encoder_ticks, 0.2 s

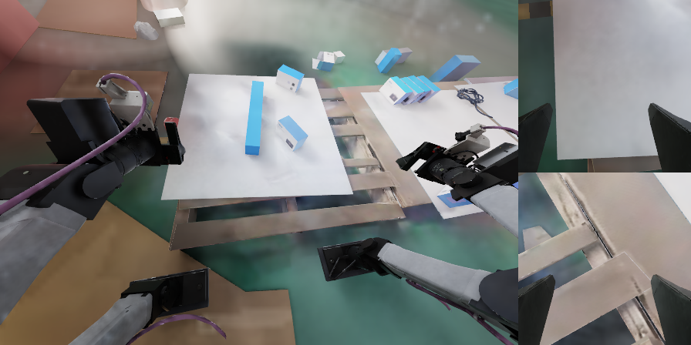R joints -51 76 45 -4 -17 -12, 267 -563 130, 72 -42 -55, -51 -86 -1, 86. L joints -5 76 60 -21 2 2, 378 261 187, 79 -11 -60, -14 -99 0, 87. Camera 113 57 557, 39 -12 -91, -14 -99 7
1465,2917,2559,2004,1849,1915,86,1989,2908,2728,1806,2074,2069,87

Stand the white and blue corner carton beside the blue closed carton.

1540,2876,2533,1994,1844,1917,87,1989,2908,2728,1806,2074,2069,87
